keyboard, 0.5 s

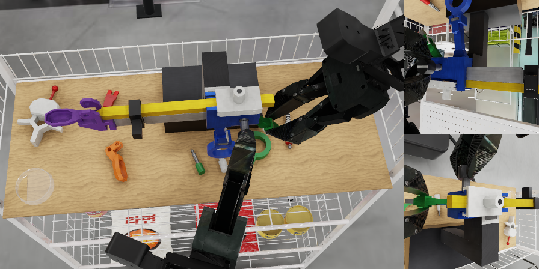R 107 631 317, -66 75 -7, -10 1 100, 18. L 61 583 267, 29 2 96, -2 -100 3, 21. Camera 774, 0 90 43, 100 0 0

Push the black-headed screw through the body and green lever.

R> x18 L> r1 w1 k1 j6 x21
